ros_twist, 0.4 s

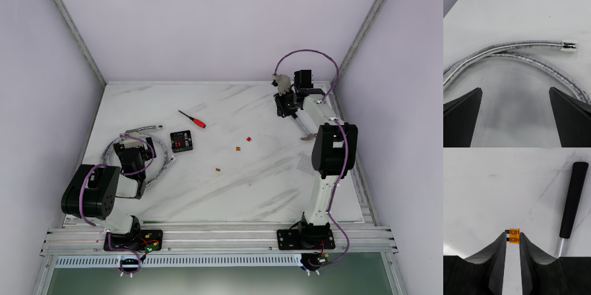R 506 -259 93, 53 31 -78, 53 -85 2, 17. L 356 335 63, 94 26 -21, 25 -97 -6, 84. Camera -169 5 945, 50 -1 -86, -1 -100 1

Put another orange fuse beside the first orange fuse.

right_twist: {linear: {x: -0.092, y: 0.076, z: -0.009}, angular: {x: 0.01, y: 0.04, z: -0.17}}
right_gripper: {position: 0.000}
left_twist: {linear: {x: 0.000, y: 0.000, z: 0.000}, angular: {x: 0.00, y: 0.00, z: 0.00}}
left_gripper: {position: 0.084}
